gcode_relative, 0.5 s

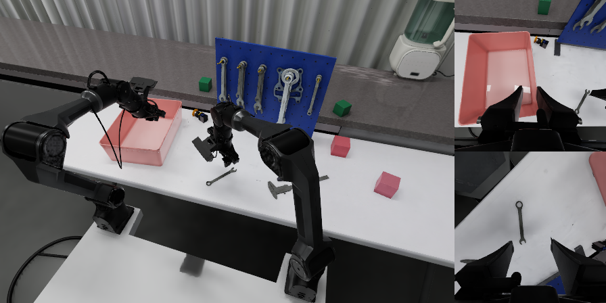R 287 40 97, 14 13 -98, 57 80 19, 70. L 300 298 202, 57 0 -82, 1 -100 0, 26. Camera -303 -180 765, 66 22 -72, 32 -95 0

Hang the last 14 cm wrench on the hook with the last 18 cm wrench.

T1 G91 G1 X3.4 Y-0.1 Z1.2 A0.1 B-0.6 C-0.1 S70.1
T2 G91 G1 X0.0 Y0.0 Z0.0 A0.0 B0.0 C0.0 S26.2
